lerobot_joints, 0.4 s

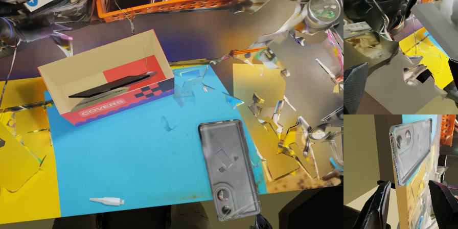R joints 54 -58 31 -22 -48 12 -41, 87 -212 30, 88 17 -45, 47 -4 88, 41. L joints 57 70 89 -3 -47 42 -82, 160 354 254, 70 -40 -59, -47 -88 4, 82. Camera 134 6 846, 17 -9 -98, 0 -100 9
{"right_j1.pos": 53.8, "right_j2.pos": -58.4, "right_j3.pos": 30.8, "right_j4.pos": -22.2, "right_j5.pos": -48.2, "right_j6.pos": 12.4, "right_j7.pos": -40.6, "right_grip.pos": 50, "left_j1.pos": 56.6, "left_j2.pos": 69.6, "left_j3.pos": 89.1, "left_j4.pos": -2.6, "left_j5.pos": -46.8, "left_j6.pos": 42.1, "left_j7.pos": -82.1, "left_grip.pos": 100}

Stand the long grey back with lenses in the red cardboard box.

{"right_j1.pos": 49.5, "right_j2.pos": -57.0, "right_j3.pos": 33.3, "right_j4.pos": -11.8, "right_j5.pos": -53.5, "right_j6.pos": 9.2, "right_j7.pos": -47.2, "right_grip.pos": 48, "left_j1.pos": 56.6, "left_j2.pos": 69.6, "left_j3.pos": 89.1, "left_j4.pos": -2.6, "left_j5.pos": -46.8, "left_j6.pos": 42.1, "left_j7.pos": -82.1, "left_grip.pos": 100}
